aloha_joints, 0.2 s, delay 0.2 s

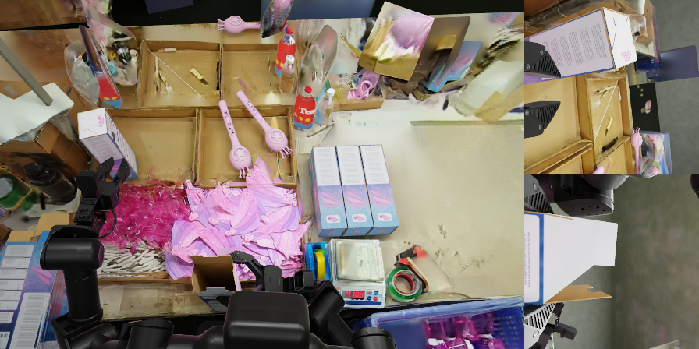R joints 15 -24 35 -132 -30 -5 50, 189 118 345, -6 89 45, 100 7 -2, 86. L joints -1 40 34 -126 40 68 -5, 538 477 264, 91 7 -41, 3 -99 -10, 30. Camera 35 4 1282, 43 2 -90, 5 -100 1
[-0.025, 0.698, 0.592, -2.195, 0.699, 1.180, -0.090, 0.28, 0.268, -0.421, 0.603, -2.312, -0.531, -0.094, 0.865, 0.80]

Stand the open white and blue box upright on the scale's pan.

[0.018, 0.913, 0.589, -2.227, 0.778, 1.278, -0.292, 0.24, 0.140, -0.422, 0.435, -2.453, -0.685, 0.111, 0.745, 0.65]
